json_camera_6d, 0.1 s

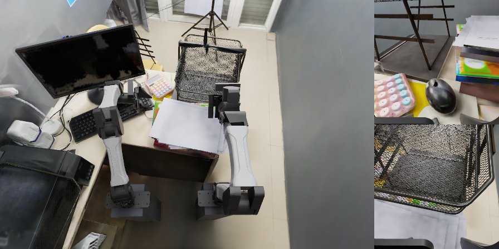R 148 -55 893, -2 -34 94, 100 -1 2, 74. L -205 -118 1120, 96 0 29, 12 90 -42, 73. Camera 984, 1 -46 -89
{"right": {"position": [0.148, -0.055, 0.893], "rotation": [-0.007, -0.941, -0.338, 1.000, -0.014, 0.016], "gripper": 0.074}, "left": {"position": [-0.205, -0.118, 1.120], "rotation": [0.260, -0.438, -0.860, 0.124, 0.899, -0.420], "gripper": 0.073}}

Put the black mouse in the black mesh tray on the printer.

{"right": {"position": [0.148, -0.055, 0.893], "rotation": [-0.007, -0.941, -0.338, 1.000, -0.014, 0.016], "gripper": 0.074}, "left": {"position": [-0.177, -0.113, 1.126], "rotation": [0.269, -0.340, -0.901, 0.045, 0.939, -0.341], "gripper": 0.073}}
